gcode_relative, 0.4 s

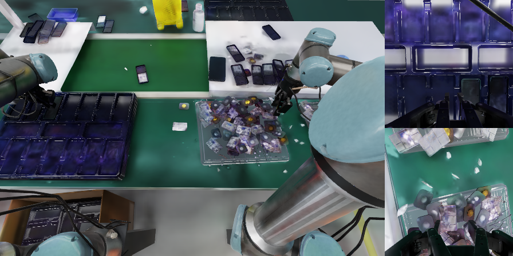R 510 -358 81, -18 9 -98, -97 16 20, 55. L 512 578 110, 4 0 -100, 2 100 0, 18. Camera 75 2 741, 46 -1 -89, 0 -100 1

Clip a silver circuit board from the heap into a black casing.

T1 G91 G1 X0.9 Y0.3 Z-2.9 A0.1 B0.1 C0.3 S54.6
T2 G91 G1 X3.9 Y6.0 Z-9.3 A0.0 B0.3 C-0.1 S17.5
